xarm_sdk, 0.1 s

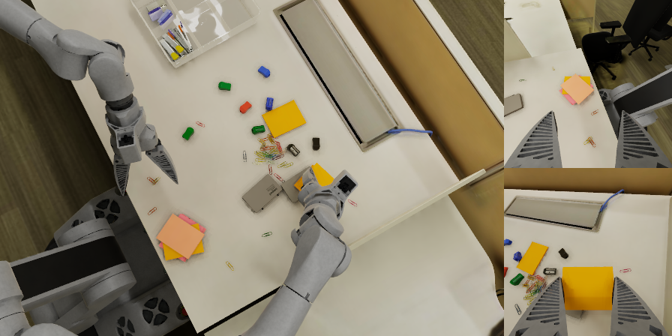R 654 -156 82, 37 31 -88, 33 -93 -19, 96. L 272 43 134, -16 -55 -82, -96 28 0, 119. Camera 364 -300 1330, 12 21 -97, 88 -48 0
right.set_servo_cartesian([654.4, -156.2, 82.0, -167.5, -26.2, 13.8])
right.set_gripper_position(679)
left.set_servo_cartesian([271.8, 43.3, 133.7, 179.9, -34.9, -106.4])
left.set_gripper_position(846)

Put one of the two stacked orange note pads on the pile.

right.set_servo_cartesian([652.2, -155.4, 80.7, -167.4, -26.0, 13.9])
right.set_gripper_position(625)
left.set_servo_cartesian([271.8, 43.2, 133.7, 179.9, -34.9, -106.4])
left.set_gripper_position(850)
